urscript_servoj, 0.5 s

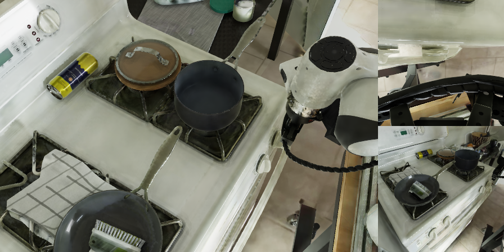R joints -11 -28 -2 -168 -24 142 14, 318 -104 26, 1 -23 -97, -14 -96 23, 66. Camera 380 452 785, 20 -51 -84, -93 -36 0
servoj([-0.1840, -0.4801, -0.0336, -2.9382, -0.4188, 2.4838, 0.2426])
rq_move(66)

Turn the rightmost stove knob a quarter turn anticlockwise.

servoj([-0.1845, -0.5151, -0.0347, -2.9674, -0.4072, 2.4743, 0.2377])
